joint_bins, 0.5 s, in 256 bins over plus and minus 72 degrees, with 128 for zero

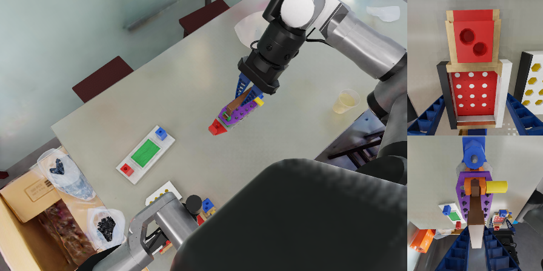R joints -26 -73 9 -88 -101 90 11, 349 -310 231, 1 49 -87, -100 0 -1, 18. L joints -49 25 -76 -108 43 87 -88, 209 14 21, 0 0 -100, 100 -2 0, 86. Camera 142 -1 886, 28 -23 -93, -64 -76 0

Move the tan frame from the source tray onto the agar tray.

128 128 128 128 128 128 128 8 128 128 127 127 127 128 128 249
